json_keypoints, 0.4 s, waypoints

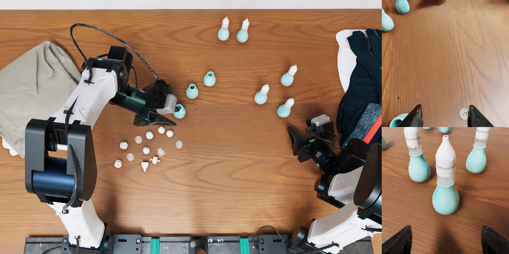R 324 -284 53, 86 36 -37, 37 -93 -3, 59. L 322 69 140, -15 -80 -58, -98 18 1, 38. Camera 24 30 908, 33 -1 -94, 0 -100 1
{"right": {"points": [220.9, -327.0, 97.9, 309.1, -247.9, 54.2, 338.4, -320.8, 52.0]}, "left": {"points": [340.4, 165.6, 208.7, 293.2, 74.7, 139.8, 350.5, 63.9, 139.4]}}

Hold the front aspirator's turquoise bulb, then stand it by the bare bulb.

{"right": {"points": [222.7, -325.1, 95.4, 308.9, -242.9, 53.3, 340.9, -315.0, 51.9]}, "left": {"points": [340.4, 165.6, 208.7, 293.0, 74.7, 139.8, 350.7, 63.8, 139.4]}}
